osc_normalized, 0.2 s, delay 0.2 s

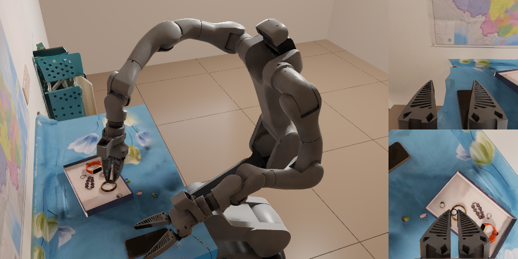R 467 -28 63, 19 7 -98, 78 -62 11, 20. L 423 336 95, 93 0 -38, 0 -100 0, 119. Base. Camera 525 1131 1060, -27 -78 -56, -95 33 0

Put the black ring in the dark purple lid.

[0.047, 0.022, -0.015, 0.009, -0.022, 0.002, 0.73, 0.000, 0.000, 0.000, 0.000, 0.000, 0.000, -0.98, 0.000, 0.000, 0.000]
